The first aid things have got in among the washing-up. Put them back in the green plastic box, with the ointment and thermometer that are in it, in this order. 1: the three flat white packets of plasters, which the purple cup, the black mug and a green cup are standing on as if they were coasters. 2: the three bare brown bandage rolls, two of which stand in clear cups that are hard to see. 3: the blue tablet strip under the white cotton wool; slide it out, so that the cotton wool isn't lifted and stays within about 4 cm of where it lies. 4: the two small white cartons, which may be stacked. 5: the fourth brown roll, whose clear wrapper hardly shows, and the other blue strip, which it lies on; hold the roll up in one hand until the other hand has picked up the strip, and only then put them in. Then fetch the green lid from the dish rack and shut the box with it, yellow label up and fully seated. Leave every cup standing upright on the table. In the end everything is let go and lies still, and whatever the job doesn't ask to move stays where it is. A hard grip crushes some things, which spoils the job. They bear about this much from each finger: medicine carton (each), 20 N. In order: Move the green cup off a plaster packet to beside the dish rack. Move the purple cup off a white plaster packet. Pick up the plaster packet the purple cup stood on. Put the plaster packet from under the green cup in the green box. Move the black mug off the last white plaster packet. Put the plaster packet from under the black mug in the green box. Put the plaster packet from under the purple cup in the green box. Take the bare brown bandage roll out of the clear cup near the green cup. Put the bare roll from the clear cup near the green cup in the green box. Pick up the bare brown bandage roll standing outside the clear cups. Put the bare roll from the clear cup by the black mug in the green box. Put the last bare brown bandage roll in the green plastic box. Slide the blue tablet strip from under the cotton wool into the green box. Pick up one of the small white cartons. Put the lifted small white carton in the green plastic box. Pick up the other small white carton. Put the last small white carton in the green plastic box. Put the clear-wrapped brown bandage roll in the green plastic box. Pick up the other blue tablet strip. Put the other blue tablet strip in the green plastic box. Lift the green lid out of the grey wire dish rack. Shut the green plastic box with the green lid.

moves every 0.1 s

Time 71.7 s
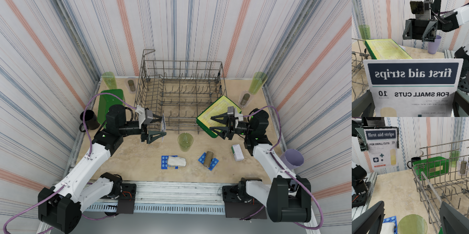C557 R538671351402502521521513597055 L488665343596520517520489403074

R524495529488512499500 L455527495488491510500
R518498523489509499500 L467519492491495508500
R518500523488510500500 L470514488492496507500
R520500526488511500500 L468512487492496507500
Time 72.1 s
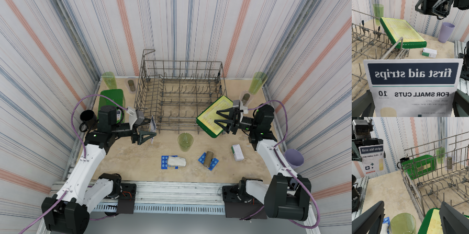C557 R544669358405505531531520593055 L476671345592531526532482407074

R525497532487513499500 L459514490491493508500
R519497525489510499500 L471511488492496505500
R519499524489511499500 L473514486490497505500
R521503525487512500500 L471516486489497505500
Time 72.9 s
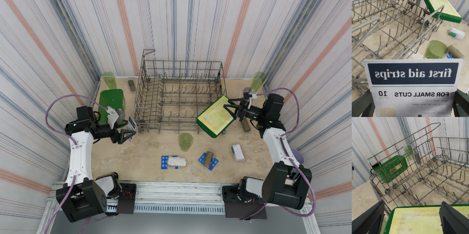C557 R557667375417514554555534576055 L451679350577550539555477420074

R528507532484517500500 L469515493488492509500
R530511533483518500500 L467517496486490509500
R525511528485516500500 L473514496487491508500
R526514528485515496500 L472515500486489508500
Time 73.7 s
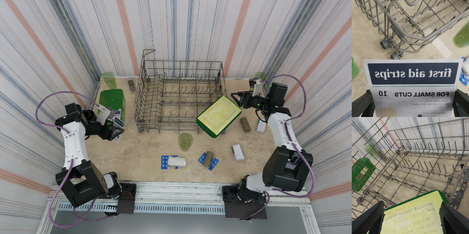C557 R571672391437536569576544547055 L433688356557571541575475439074

R523523520486510490500 L473511514487486506500
R524527521485510489500 L475513518486485507500
R525531521484511487500 L476514522485483508500
R520526518487509489500 L480510519487486507500
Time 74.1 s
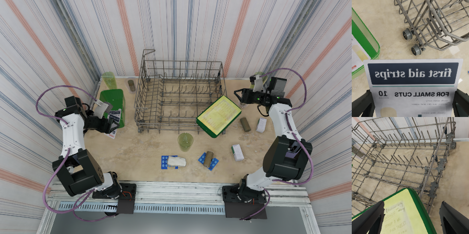C557 R578678399450552569586540532055 L425692363546580539584475452074

R521530517486510489500 L482510523487485507500
R520533517485510488500 L483510526485483508500
R516527517488508490500 L486509523487486507500
R517531518487508489500 L486510526487484508500
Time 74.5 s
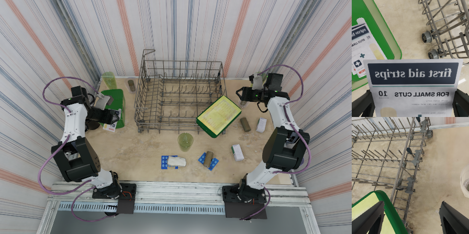C557 R584686404463565567592534519055 L422695373535587534591477465074

R519534518485510488500 L484511526485482509500
R516528517487508490500 L487509523487485508500
R518531517486509489500 L486511524486484508500
R520534517484511488500 L483513523484482509500
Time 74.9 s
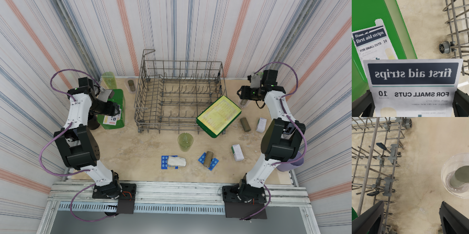C557 R590694410476576561597525507055 L419697384523593530596483479074

R517529515487510490500 L485510518486485508500
R518531513485511490500 L485515512484484508500
R520530509485511491500 L484516505483484508500
R520527511486511491500 L483515505483485507500
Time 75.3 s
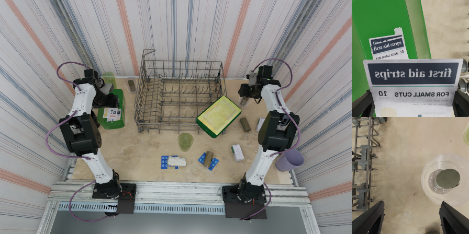C557 R595701416490583554599515496055 L415700394512596524599489494074

R519526506487510492500 L484517500483487506500
R517524502487508493500 L485516493484489506500
R514520501489507495500 L487514489485490505500
R512518500490506496500 L489512488487492504500
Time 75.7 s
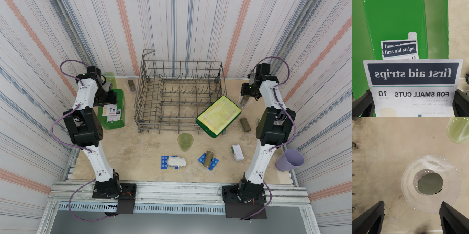C557 R600705419499588548599507489055 L411704399506598518600493504074

R510517498491505497500 L491511488488494504500
R509517498491504497500 L492511488488495503500
R509517499492504498500 L492510488489495503500
R509517499492504498500 L492510488489495503500
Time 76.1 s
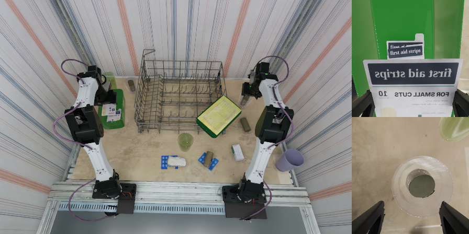C557 R602706420504590544599503486055 L409705400503599515600496509074

R508517498492504498500 L493510487489495503500
R506515497493503499500 L495508487490496502500
R505513496494503500500 L496507486491497502500
R503512496495502500500 L498506485491498501500
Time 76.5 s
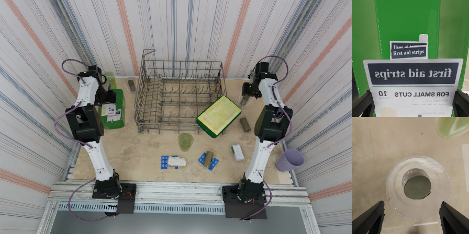C557 R603707420506591542599501484055 L408706400501599513599497511074

R503511497495502500500 L498505485491499501500
R503511497496502500500 L498505485491499501500
R502511497496502501500 L498506485492499501500
R502512497496502501500 L498506485492499501500
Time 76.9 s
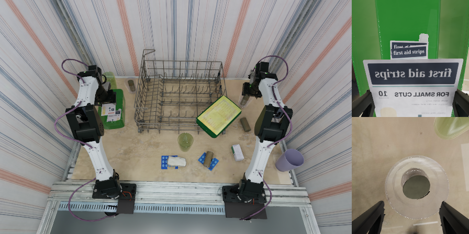C557 R604707420506591542599501484055 L408706400501599513599497512074

R502512497496502501500 L498506485492499501500
R502512497496502501500 L498506485492499501500
R502512497496502501500 L498506485492499501500
R502512497496502501500 L498507485492499501500
R502511497496501501500 L498506486492499501500
R502509498496501500500 L499506489494499501500
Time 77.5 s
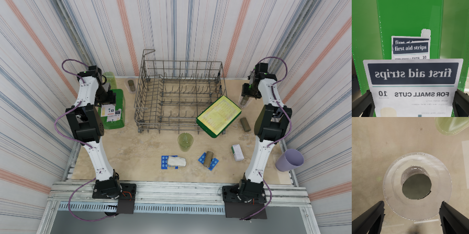C557 R604710419506592539599501483055 L408707399500599510599499512074

R501503499 L499505492495499500500
L500504493496500500500
R501497500 L500504493496500500500
R501498499 L500504494496500500500
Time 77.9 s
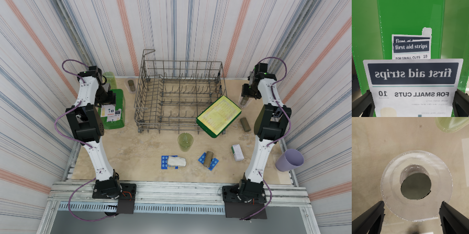C557 R604710419506592538598501482055 L408707398500600509599499512074

L500504494496500500500
L500504493496500500500
L500503494496500500500
L500503494496500500500
L500503494497500500500
L499502495497500500500
R501498501 L499502495
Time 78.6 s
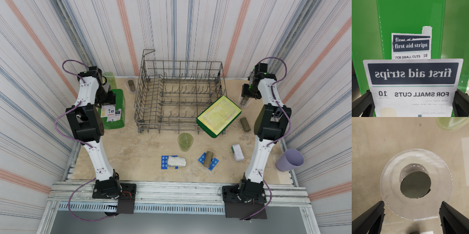C557 R604710419506592538598501482055 L408707398500600508599499512074

R501498501 L499502495
L499502495
L500502495
L500502495
R503507505 L499502495
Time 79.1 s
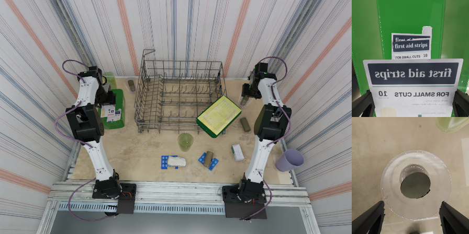C557 R604710419506592538598500482055 L408707398500600508599499512074

R505512510 L499502495
R505520512 L499502495
R504526512 L499502495
R504524511 L500502495
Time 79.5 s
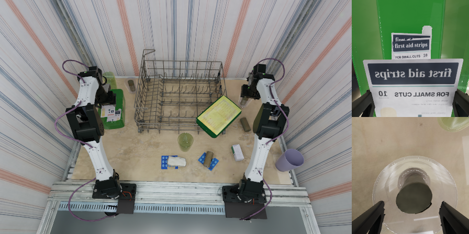C557 R604715421506593536598500482055 L408707398500600508599499512074

R504521512 L499502495
R504514509 L500502496
R503512505 L499501497
R502511503501499501468 L500501498
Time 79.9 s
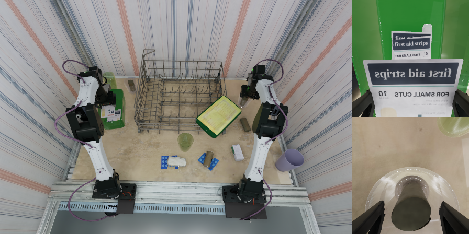C557 R605717423507592538598500482047 L408707397500600507599499512074

R502510502501499501468 L499501498
R502511501500499501483 L499501498
R502511501500499501494 L499501498
R501511501500499501494
R502511501500499501494
R502511501500499501504
R502511501
R501511501
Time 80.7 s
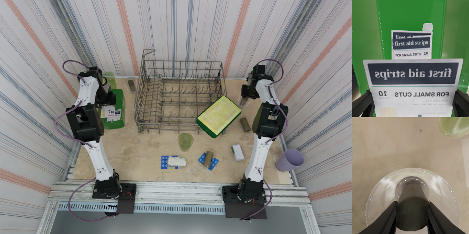C557 R605717424507592538598500482029 L408708397500600507599499512074

R501511501
R501497499502499500500
R501484498504499500500
R500470496506499500500 L500510500
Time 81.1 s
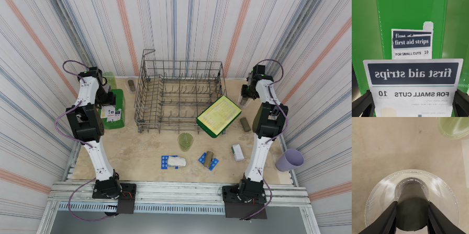C557 R605717424507592539598500482029 L408708397500600506599499512074

R500455495509499499500 L500519500
R500448495510499499500 L500524500
R500436496512499499500 L500530501501501500500
R500432495513499499500 L499531504
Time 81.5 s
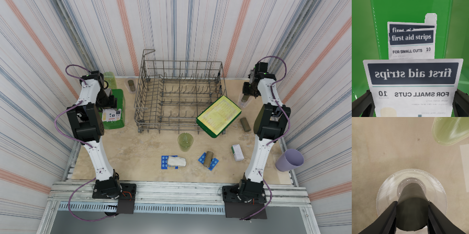C557 R605710423508590543598500482029 L408713395501600502599499512074

R500438494511499499500 L499529506503502501500
R497435491512499499500 L499526507503502501500
R493432489513498499500 L500525506503502500500
R492434488513498499500 L500524506503502500500
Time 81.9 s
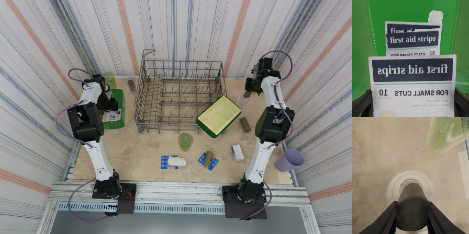C557 R605697422509586550598500482029 L408719394500600502599500512075

R484439481513496500500 L500520507503502500500
R477449473511494501500 L500516508504502500500
R471456468510493501500 L500514508504502500500
R473463481510493501500 L500513506
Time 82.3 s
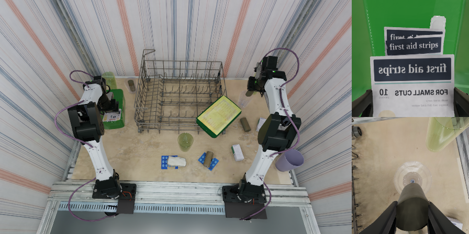C557 R602686413509583554599500483029 L407722395499600504599500512075

R470461484512492501500 L501508504502501500514
R469462482513492502500 L501506503502501500508
R466462474512491502500 L501506502
R471462481512492502500 L501506502
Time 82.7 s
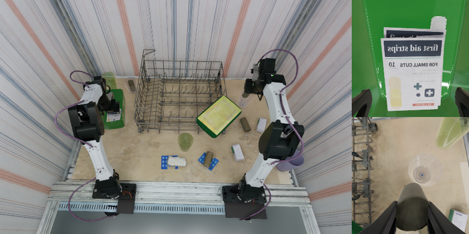C557 R594681407505581558599502489029 L407722395499600504599500512083

R471458482514492502500 L502506501
R470461480513492502500 L502506501
R466463473512491502500 L502506501
R471465480512492502500 L502506501
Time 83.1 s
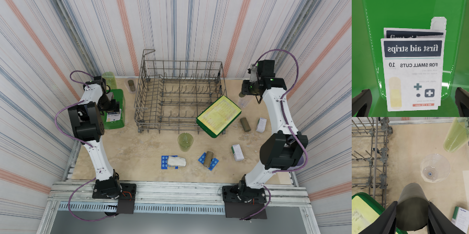C557 R587674401502577563600502495029 L407722395499600504599500512083

R472464479512493503500 L502497501
R471465477512493503500 L502488501
R466465472512492503500 L501479502
R472469477511493503500 L501479503
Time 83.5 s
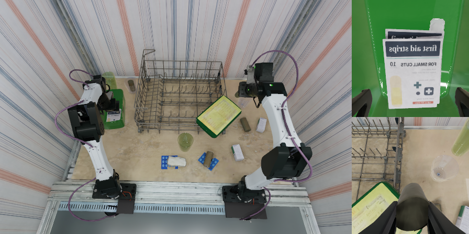C557 R579667394497573568600503501029 L407720396499600505599500512083

R474467477511494503500 L502470501
R474469475511494503500 L503462497
R469469470510493503500 L503452496
R476472474509494503500 L503462495
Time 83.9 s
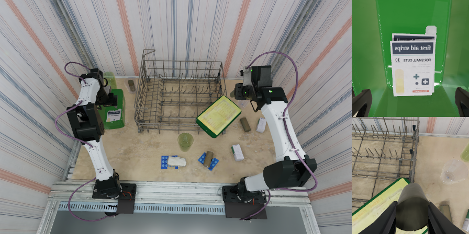C557 R571660388491568572600504508029 L407709398499600507599500512083

R478471473509495503500 L509469481499499498500
R477474470508496503500 L514473469498496496500
R471473465508494503500 L517467463500494495500
R479478471507496502500 L515466470503495496500
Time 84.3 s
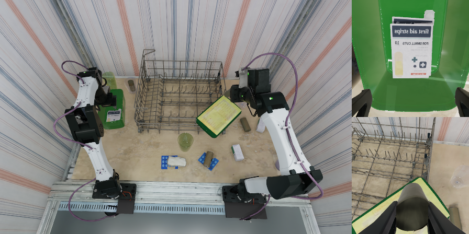C557 R562654381485564576599505516029 L408704392500600503599500515083

R482479471508497502500 L518469468505493495479
R481481470508497502500 L522477463505492494479
R475480465509495502500 L526481457504490492489
R483481472508497502500 L522482471505492494500
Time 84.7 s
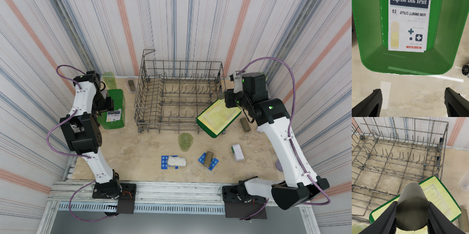C557 R554649373479559578597505522029 L412699380502600503598497522062

R484483472509497503500 L523480474507492494500
R481487471509497503500 L525483470506491493500
R474488466510495503500 L528484462506490492500
R481484475510497504500 L523483473507492493500
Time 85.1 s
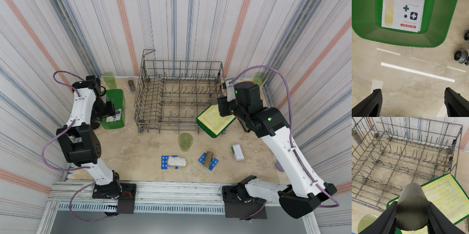C557 R545649364473557578595503530029 L417696370505600505595494529062

R484485478512498505500 L526483474507492493500
R482488478513498506500 L530485472506491492500
R474492472514495506500 L535487465504490491500
R481487480513497507500 L529486473505492492500
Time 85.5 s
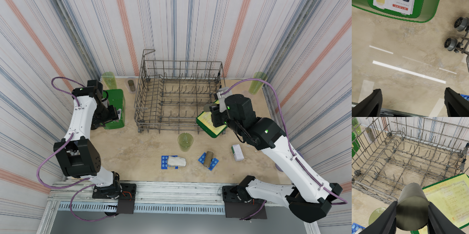C557 R536651355467553578592501538029 L423692361508599509593489535062

R484488484514498509500 L531486474504491492500
R483492485515496511500 L535488473503490492500
R477498479515492512500 L541488469502489491500
R483491484513494512500 L532489474503491492500
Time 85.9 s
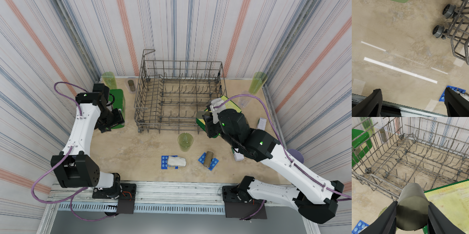C557 R529656349460547578589500546029 L433688355511599512590485541062

R482491487513494513500 L532489476503490492500
R480495487514493514500 L536491477502490492500
R476505481514490514500 L544490475502490492500
R482498486513493512500 L533491480502491493500
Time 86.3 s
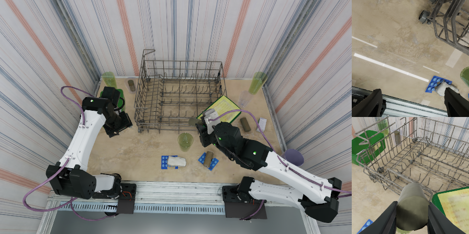C557 R523664344450540577584500554029 L444685349515598515587480544062

R483495488513493513500 L531491482501489494500
R482496489514493515500 L533492483501488494500
R480506485514491514500 L541490482502488494500
R485499488512493513500 L529490487503489495500
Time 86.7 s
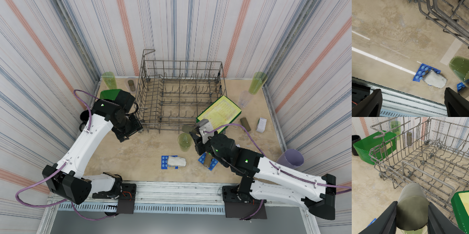C557 R517673340442534574579500562029 L456684343518598513584478549062

R485497490512493514500 L526487492504487495500
R484496490513492516500 L529484495506487495500
R481507487513490515500 L538482495507488494500
R484500488511491513500 L530485498506490494500
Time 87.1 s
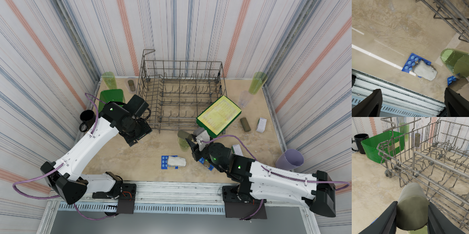C557 R513683337437528572575498566029 L466682338519597514581476554062

R481498487511490514500 L529487501505488495500
R479499486512489516500 L533488502504487495500
R477510483512487515500 L542486500505488494500
R482502485510489513500 L532487502505490494500
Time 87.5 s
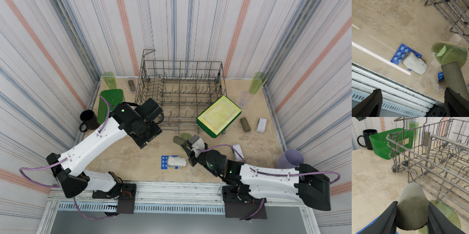C557 R509695335431524569570496571029 L476680335519597516577476559062

R488481489509492515500 L532487503506489493500
R492463492509494517500 L534487504506489493500
R495467493507495514500 L538487503506489493500
R497477493505496510500 L536489503505490493500
